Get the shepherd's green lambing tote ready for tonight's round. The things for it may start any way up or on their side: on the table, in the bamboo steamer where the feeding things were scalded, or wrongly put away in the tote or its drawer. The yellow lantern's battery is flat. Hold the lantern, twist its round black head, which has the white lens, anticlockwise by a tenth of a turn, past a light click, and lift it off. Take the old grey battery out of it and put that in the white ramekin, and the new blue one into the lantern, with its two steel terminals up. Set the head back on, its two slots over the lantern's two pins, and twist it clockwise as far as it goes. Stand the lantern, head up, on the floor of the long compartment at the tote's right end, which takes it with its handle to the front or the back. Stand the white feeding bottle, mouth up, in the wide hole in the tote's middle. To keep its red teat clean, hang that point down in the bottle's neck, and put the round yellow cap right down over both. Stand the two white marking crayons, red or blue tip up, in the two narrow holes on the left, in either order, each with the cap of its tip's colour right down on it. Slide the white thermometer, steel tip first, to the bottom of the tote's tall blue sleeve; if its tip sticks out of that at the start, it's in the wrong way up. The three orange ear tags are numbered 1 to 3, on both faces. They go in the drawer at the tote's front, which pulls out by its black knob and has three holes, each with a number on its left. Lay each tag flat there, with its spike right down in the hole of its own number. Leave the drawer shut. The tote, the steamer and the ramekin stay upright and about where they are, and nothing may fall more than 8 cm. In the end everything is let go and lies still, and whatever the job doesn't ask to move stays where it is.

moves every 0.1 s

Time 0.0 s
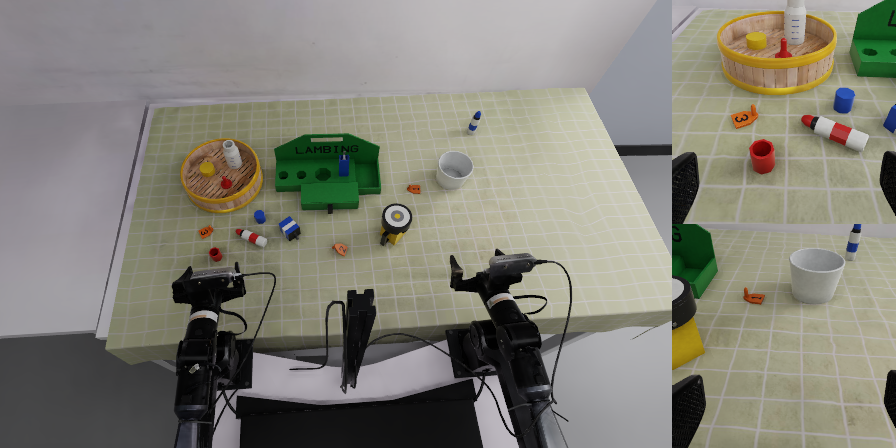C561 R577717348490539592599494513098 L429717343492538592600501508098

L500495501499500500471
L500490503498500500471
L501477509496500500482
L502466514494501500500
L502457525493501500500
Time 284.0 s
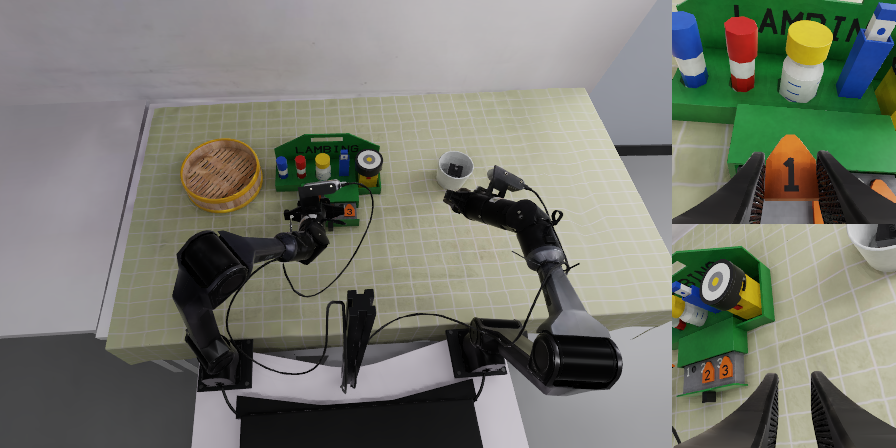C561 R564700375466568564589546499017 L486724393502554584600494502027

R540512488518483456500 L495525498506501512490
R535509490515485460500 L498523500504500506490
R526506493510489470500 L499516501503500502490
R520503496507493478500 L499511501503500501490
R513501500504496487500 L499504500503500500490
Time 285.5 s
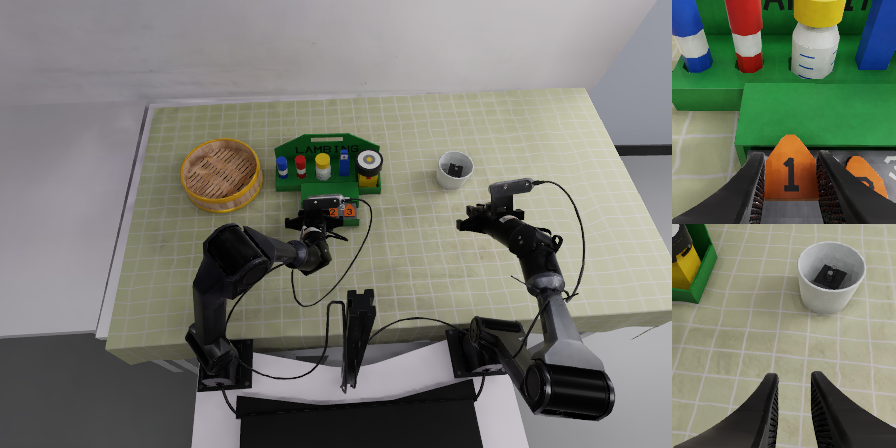C561 R577704372485567573598500521017 L485733393498550587600501502027

hold
L501500499
L501501499
L501502499
L500502499
L500502500
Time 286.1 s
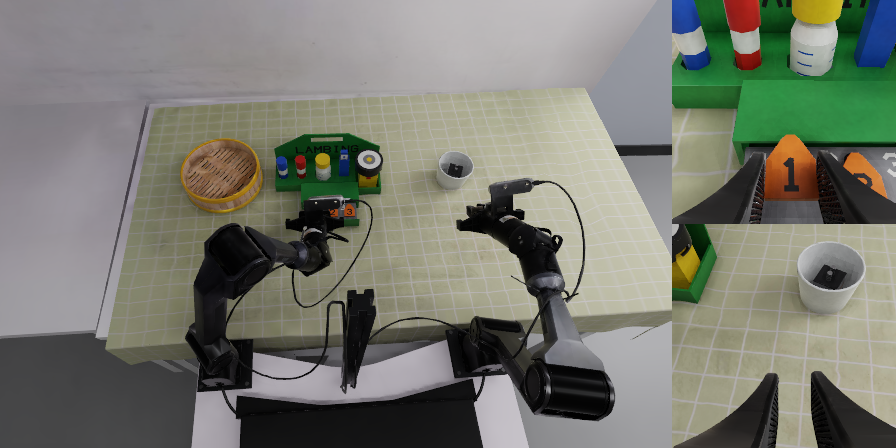C561 R577704372485567573598500521017 L485733393498550587600502501027

L500502500
L500503500
L500503500
L500504500
L500503500
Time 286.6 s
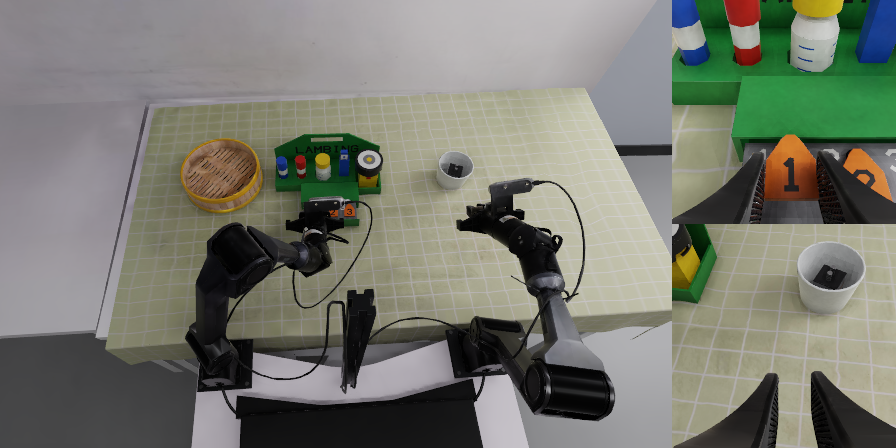C561 R577704372485567573598500521017 L485734393498550587600502502027

L500504498
L500505497
L500506499
L500506500
L500506500
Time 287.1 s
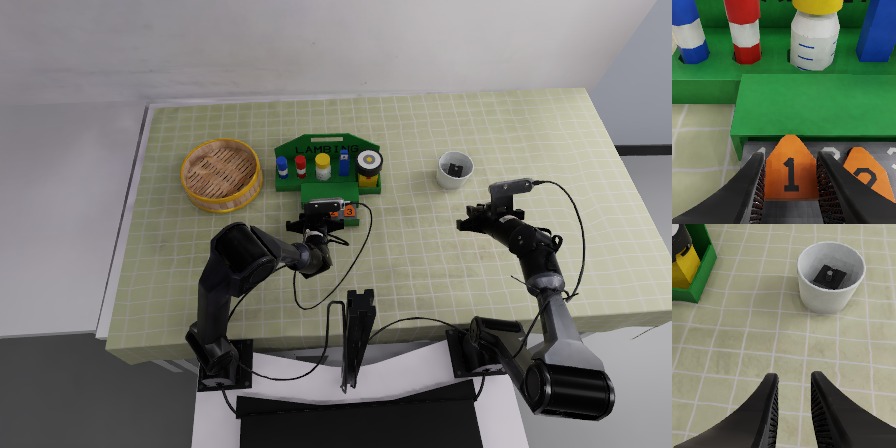C561 R577704372485567573598500521017 L485735393498549587600502502027

L499505499
L499504499
L499504499
L499504499
L499504499
L499504499
L499503499
L499503499
L500503499
L500502499
L500502499
L500502499
L500502499
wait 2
L500496499
L500490499
L500489498
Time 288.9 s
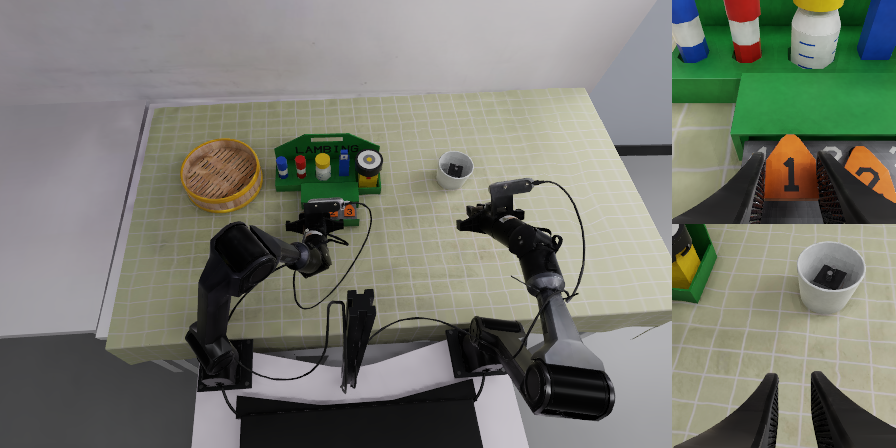C561 R577704372485567573598500521017 L485735393498550587600502501027

L500489498
L501491498
L502492498
L502493499
L502493499
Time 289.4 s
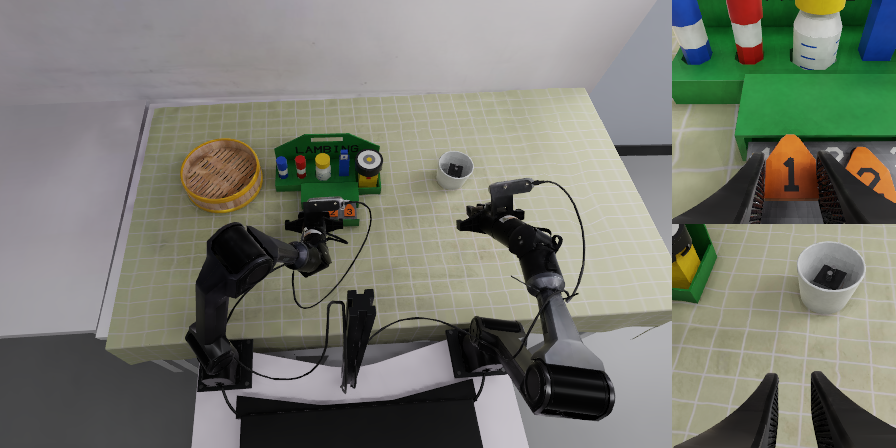C561 R577704372485567573598500521017 L484735392498550586600502501027

L502493499
L502494499
L502494500
L501495502
L500495503
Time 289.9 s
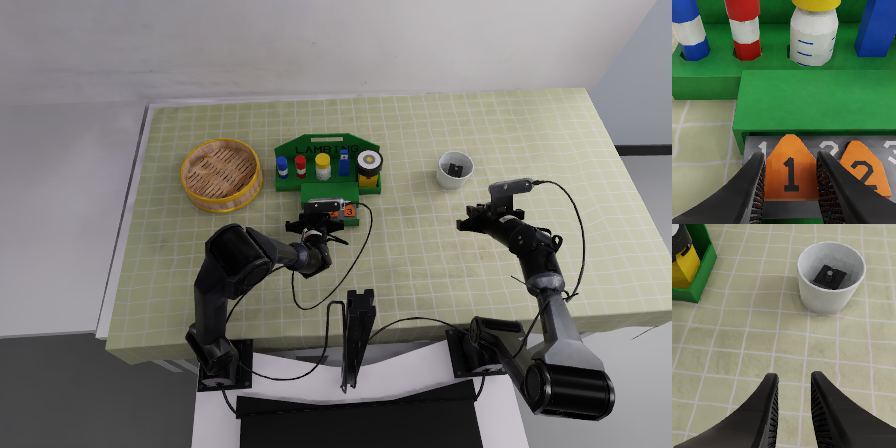C561 R577704372485567573598500521017 L485734391498551586600502501027

L499495503
L499496503
L499496503
L499497503
L499497502
L499497502
L500498502
L500498502
hold
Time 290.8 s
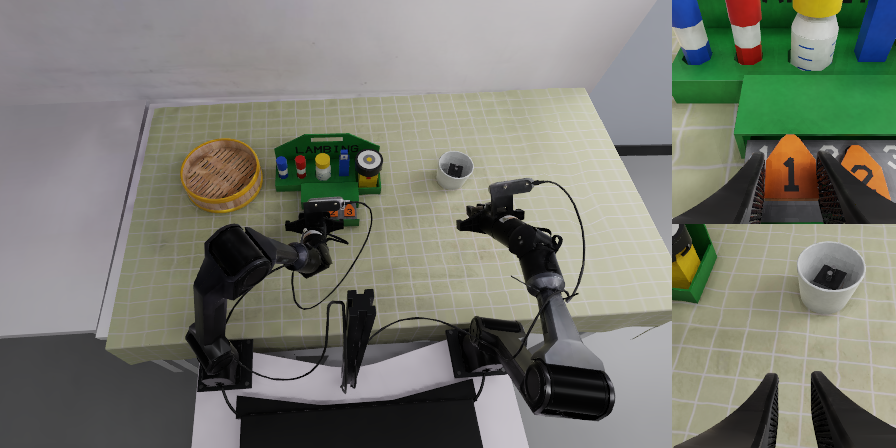C561 R577704372485567573598500521017 L485733392498550586600502501027

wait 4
L499499502
L499499505
L499500504
L500501502
L500504500
L501505499
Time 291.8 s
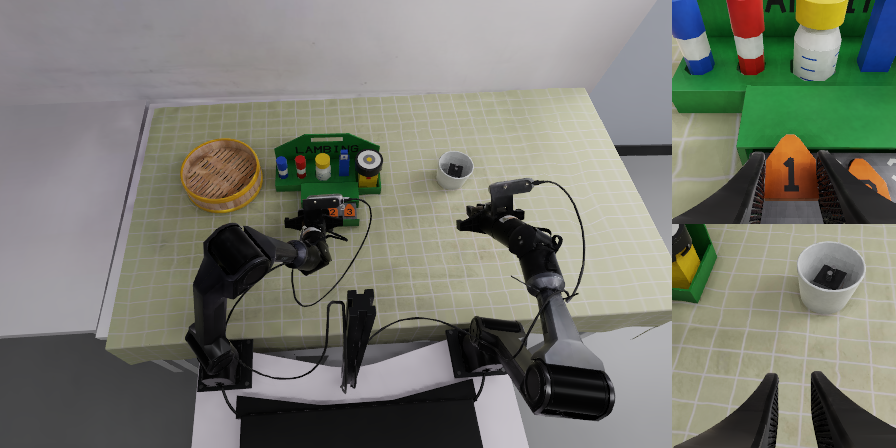C561 R577704372485567573598500521017 L484732393498549587600502502027

L501506499
L500508498
L500509498
L500510498
L499512496
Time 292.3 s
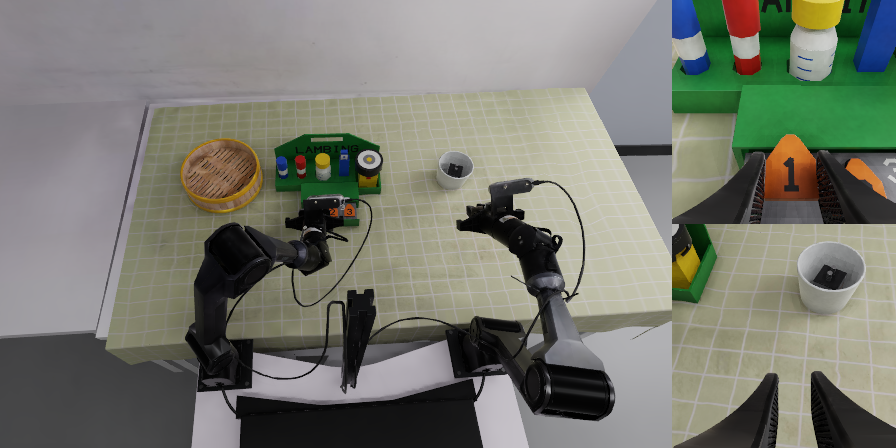C561 R577704372485567573598500521017 L485733393499549587600501501027

L500513494
L499512496
L499512497
L499511497
L499510497
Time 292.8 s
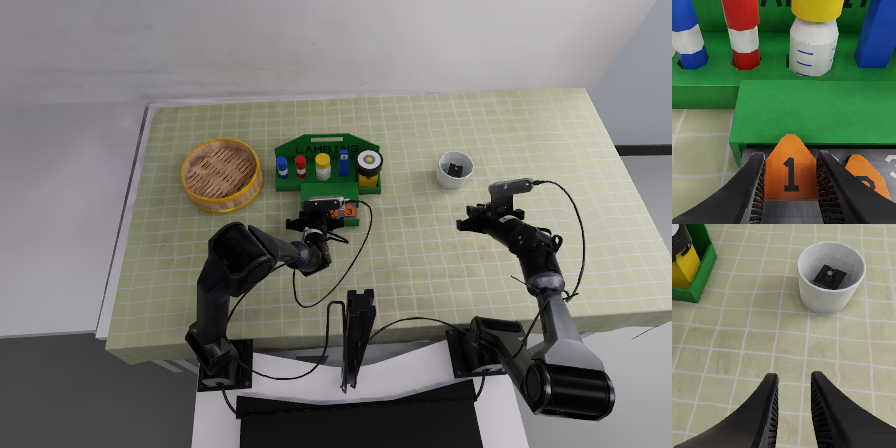C561 R577704372485567573598500521017 L485734394499549587600501501027

L498509496
L498508497
L498508497
L498508496
L498507497
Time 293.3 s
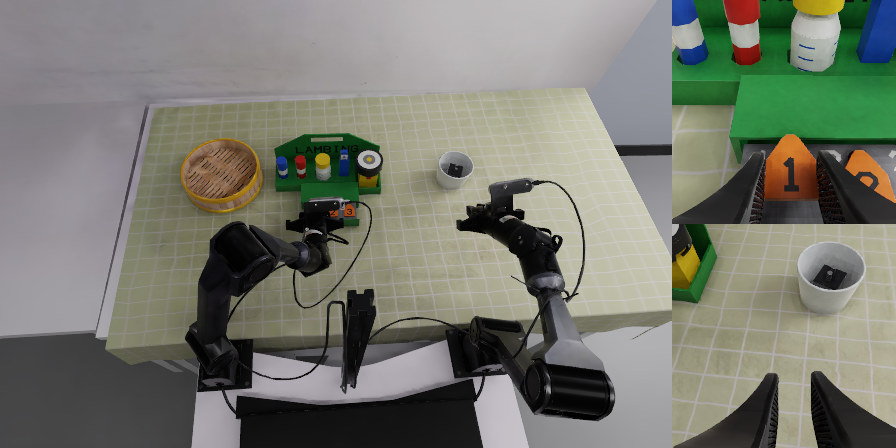C561 R577704372485567573598500521017 L485736393498549587600501502027

L499504498
L500502499
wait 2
L500501499500501500514
L500501499500501500512
L500500499500500500510
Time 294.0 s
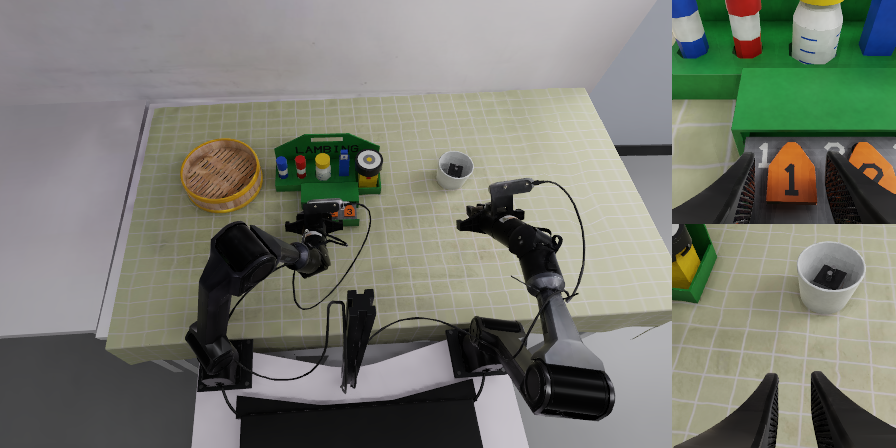C561 R577704372485567573598500521017 L484737393498550587600502501037

hold
hold
hold
L501493494
L501487488
L501471475500501499500
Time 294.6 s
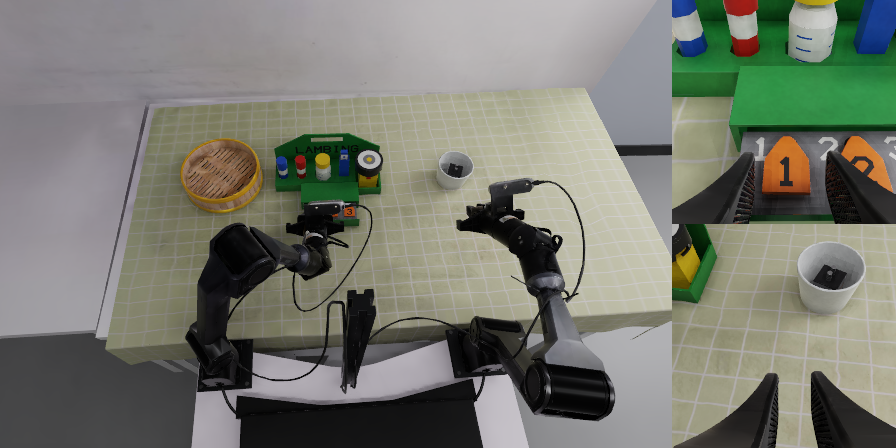C561 R577704372485567573598500521017 L485735390499550587600501501037

L500458464501502498500
L508460450502507494500
L515468440502512491500
L520507462500507495500
L522539489499500501500
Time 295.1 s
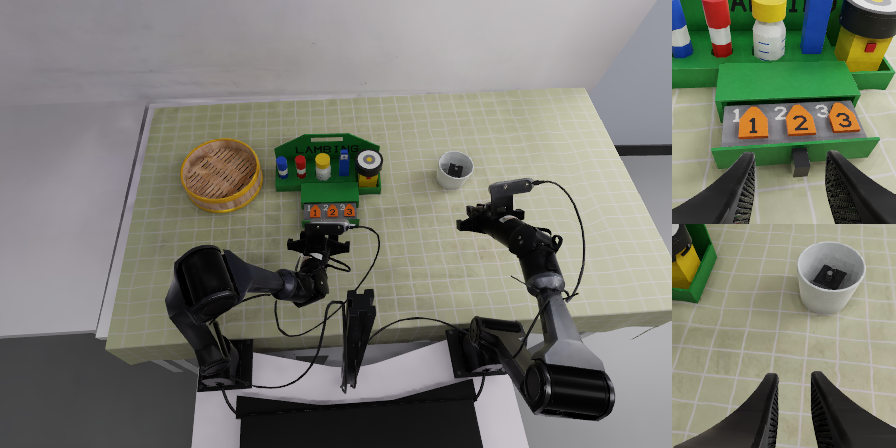C561 R577704372485567573598500521017 L491726373510548587600497491037

L517552515498493503500
L514550527499491503500
L510533527500493501500
L504521522501494501500
L502509513501497500500
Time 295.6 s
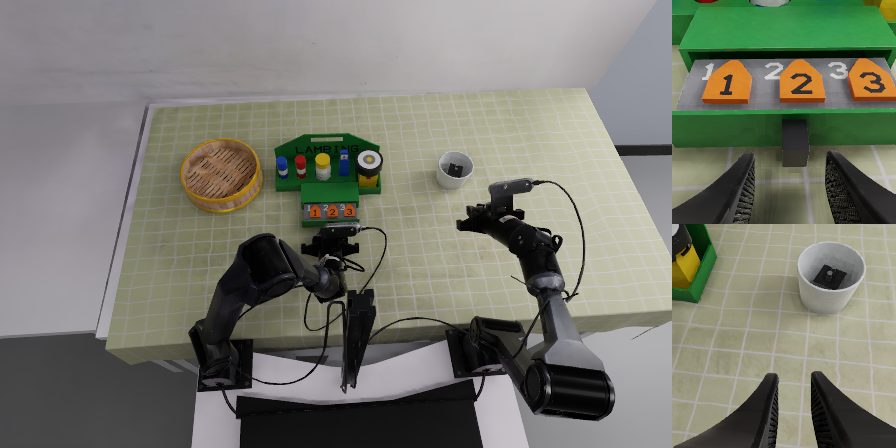C561 R577704372485567573598500521017 L495743380499551586600502500037

L501503508
L501500505
L500499504
L500498503
L500498503
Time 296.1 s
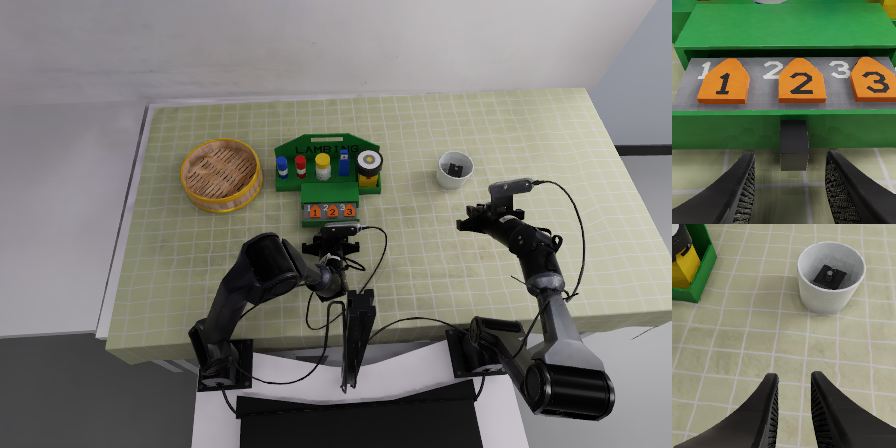C561 R577704372485567573598500521017 L495744381499550586600502500037

L501498503
L501499502
hold
hold
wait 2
L500500508
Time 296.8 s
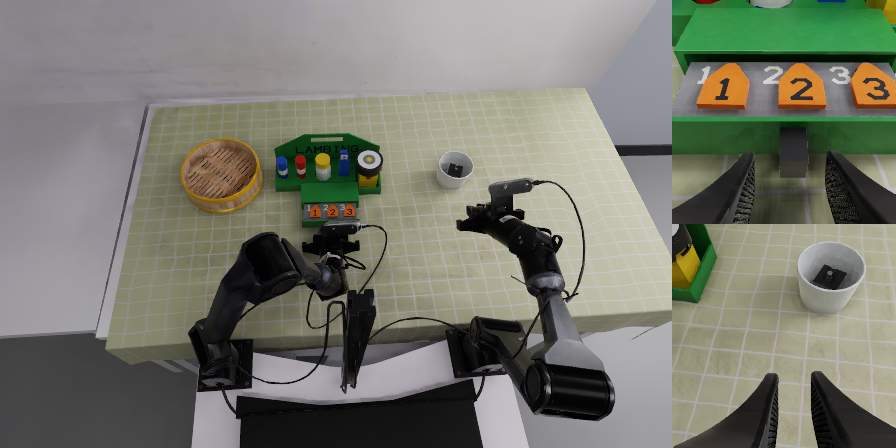C561 R577704372485567573598500521017 L495744382499550587600501501037

L500500516
L501500526
L501501532
L502502532
L502502530
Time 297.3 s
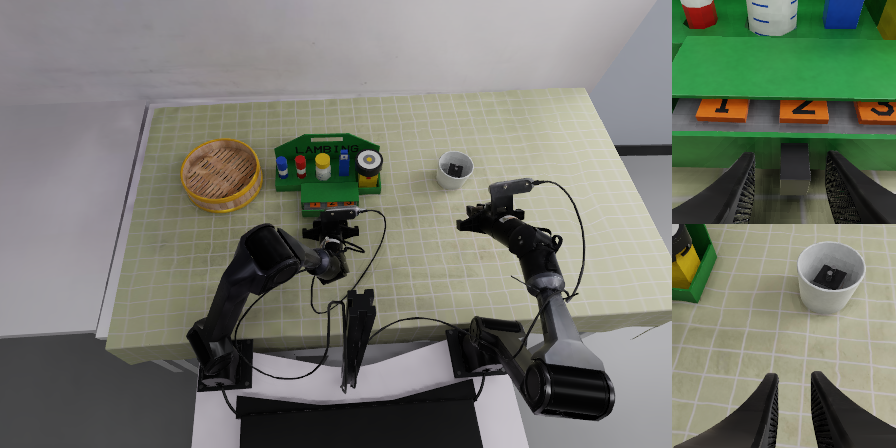C561 R577704372485567573598500521017 L494743393498549587600500502037

L502502522
L502502516
L502503508
L502503503
L502502502
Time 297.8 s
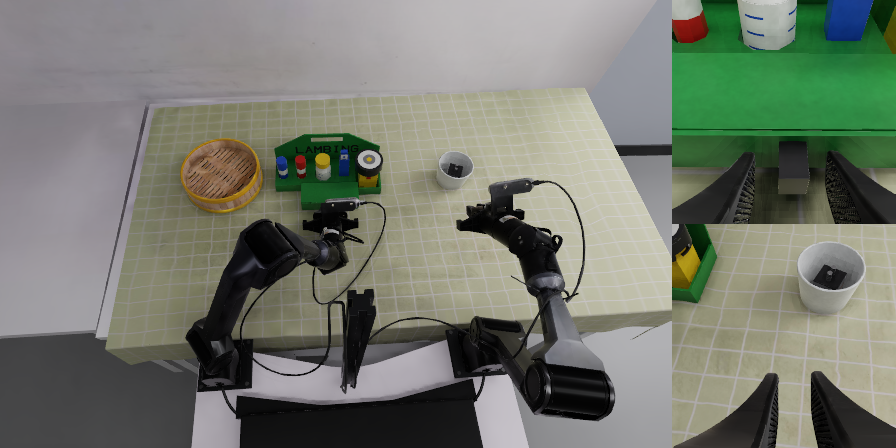C561 R577704372485567573598500521017 L495744398498549587600501501037

L502501502
L502501502
L501501502
hold
hold
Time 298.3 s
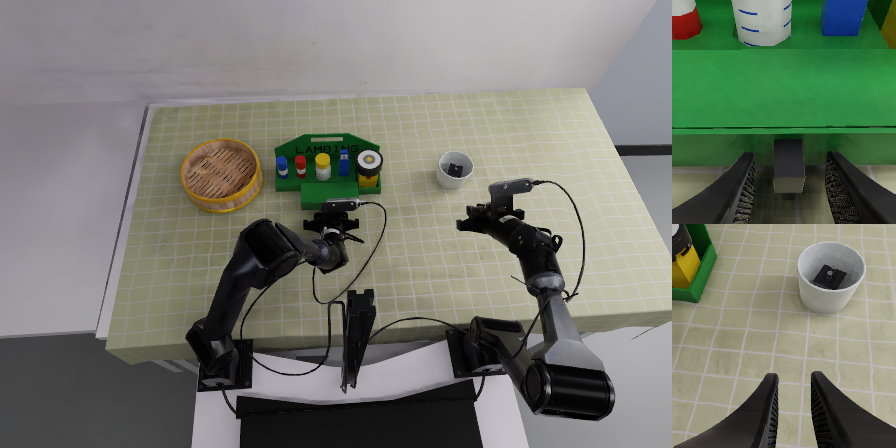C561 R577704372485567573598500521017 L495744398499551586600501500037

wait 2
L500499492
L500499483
L498486469502500497500
L495474457503499494500
L488447464505498487500
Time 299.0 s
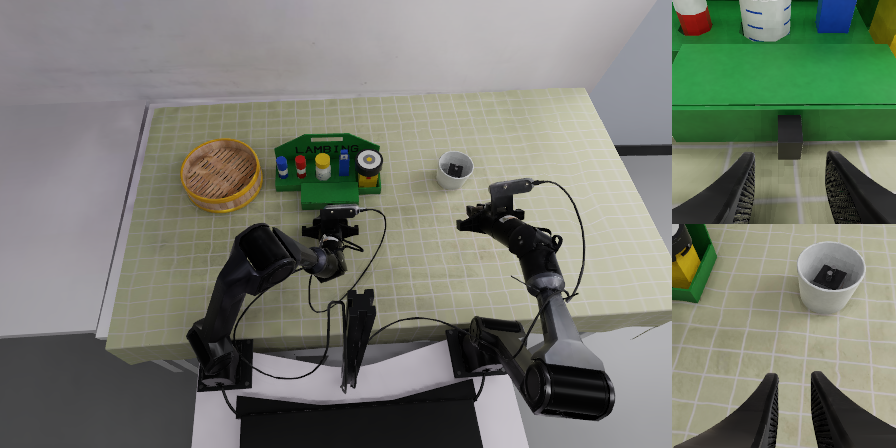C561 R577704372485567573598499521017 L495739390501549587600498499037

L481427477506496482500
L478446484504497488500
L480474483501499496500
L487518482496501508500
L493543483493501514500
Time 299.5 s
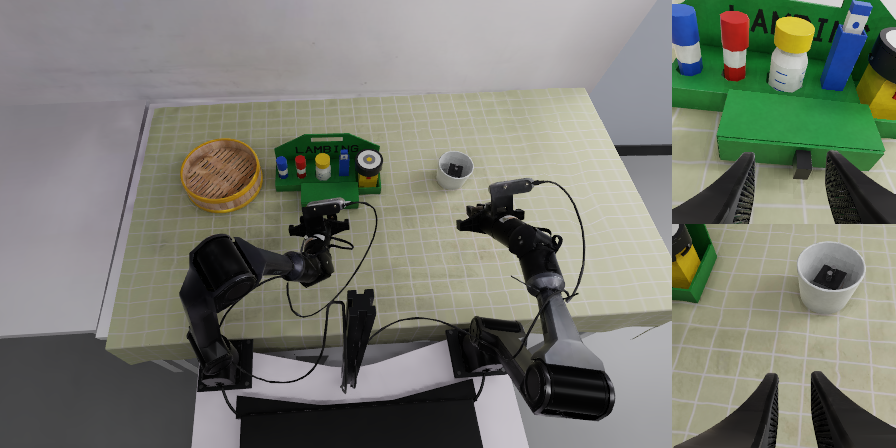C561 R577704372485567573598499521017 L489725385503545589599489502037

L498543485494501514500
L498536487495501512500
L498518490498501507500
L498507493499500503500
L499502494
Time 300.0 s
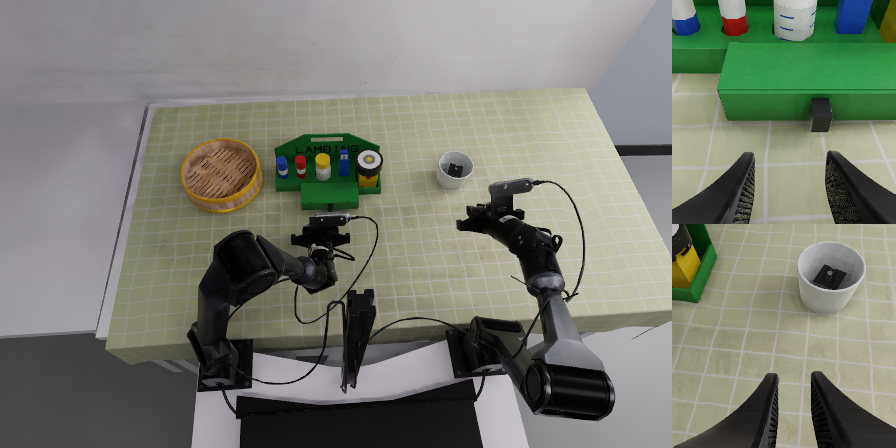C561 R577704372485567573598499521017 L489736383499550586600501500037

L499502494
L499502494
L499501494
L498501495
L498502497
L498501498
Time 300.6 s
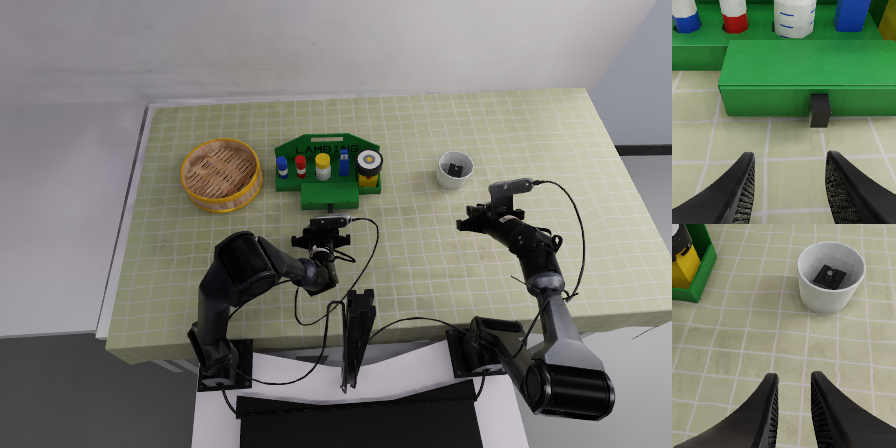C561 R577704372485567573598499521017 L489736382499550586600501501037

L498501499
hold
hold
hold
hold
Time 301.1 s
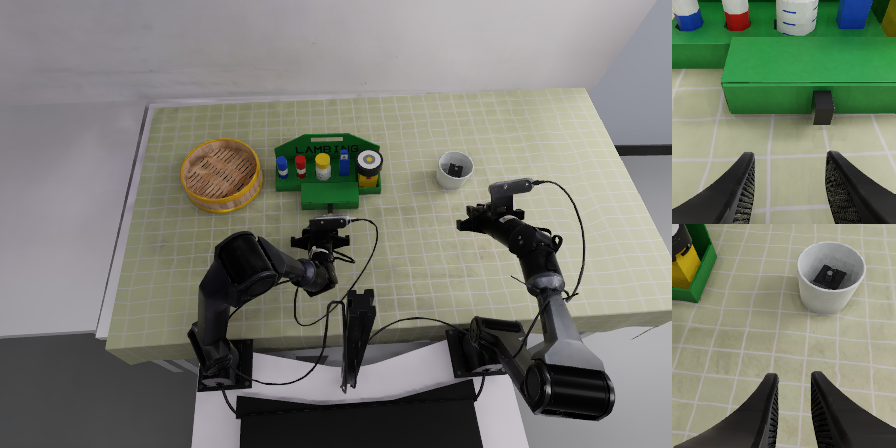C561 R577704372485567573598499521017 L488736381499551586600502501037

hold
hold
hold
hold
hold
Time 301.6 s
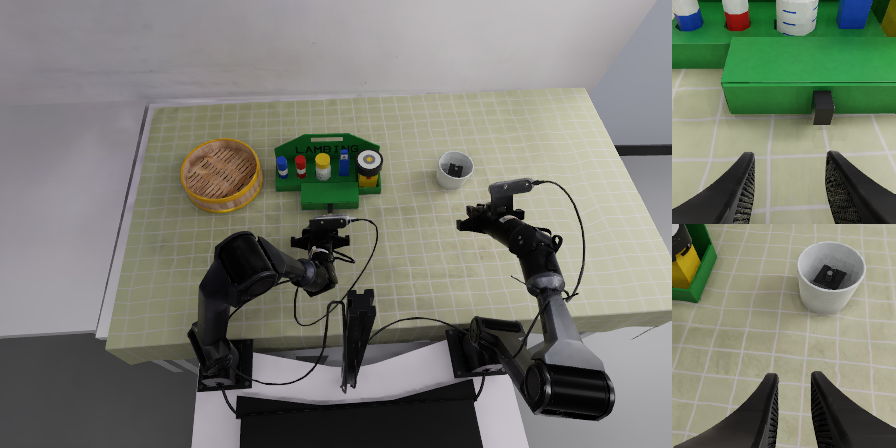C561 R577704372485567573598499521017 L488736381499551586600502501037

hold
hold
hold
hold
hold
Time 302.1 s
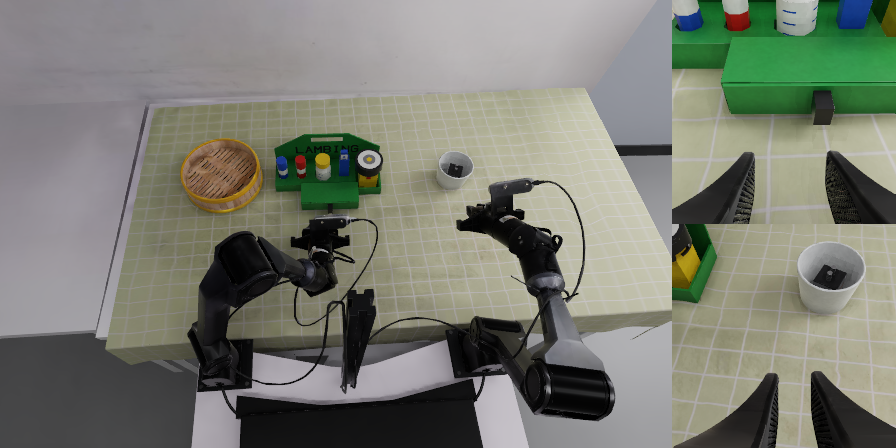C561 R577704372485567573598499521017 L488736381499551586600502501037

done
